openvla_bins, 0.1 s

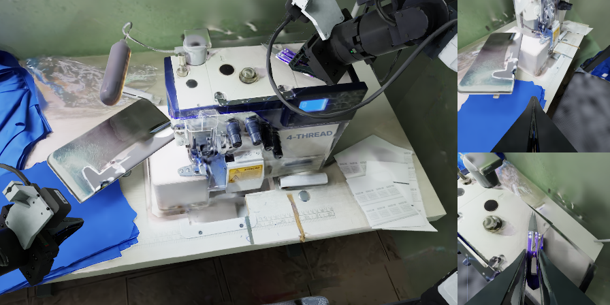R 116 -151 611, -51 2 86, 59 -72 37, 20. L -241 112 581, 54 -18 82, 70 63 -33, 0. Camera 709, 8 -52 -85

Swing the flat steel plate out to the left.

128 129 129 128 128 128 40 128 128 128 128 128 128 0
